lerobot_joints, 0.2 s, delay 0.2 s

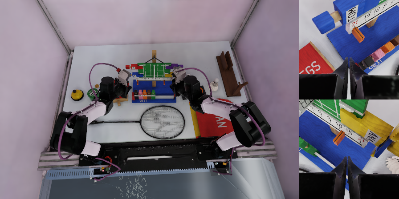R joints 29 85 38 23 -4 -2, 353 -91 117, 77 51 -39, 55 -84 -1, 0. L joints -17 84 35 22 20 7, 360 138 114, 71 -58 -39, -62 -79 4, 0. Camera -184 38 978, 47 -1 -88, -4 -100 -2
{"right_j1.pos": 29.3, "right_j2.pos": 84.8, "right_j3.pos": 37.5, "right_j4.pos": 23.2, "right_j5.pos": -3.7, "right_j6.pos": -1.7, "right_grip.pos": 0, "left_j1.pos": -17.0, "left_j2.pos": 83.8, "left_j3.pos": 35.3, "left_j4.pos": 22.2, "left_j5.pos": 19.9, "left_j6.pos": 6.7, "left_grip.pos": 0}

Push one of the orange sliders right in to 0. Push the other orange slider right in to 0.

{"right_j1.pos": 30.0, "right_j2.pos": 84.7, "right_j3.pos": 39.0, "right_j4.pos": 25.1, "right_j5.pos": -3.0, "right_j6.pos": -1.8, "right_grip.pos": 0, "left_j1.pos": -17.2, "left_j2.pos": 83.7, "left_j3.pos": 37.3, "left_j4.pos": 24.2, "left_j5.pos": 20.1, "left_j6.pos": 7.0, "left_grip.pos": 0}
